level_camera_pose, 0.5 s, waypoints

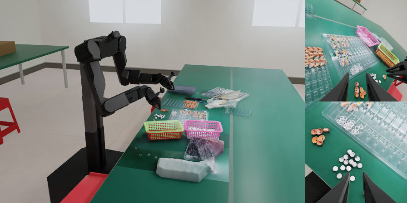R 43 734 1887, 50 84 22, 43 -2 -90, 22. L 150 665 2121, 48 25 -84, -64 -55 -54, 29. Camera 815, 0 34 94, 100 0 0
R511684722550584522543498410022 L537666780548525416436445446029

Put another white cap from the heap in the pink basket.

R505691729548584525549498413024 L537666780548525416436445446030
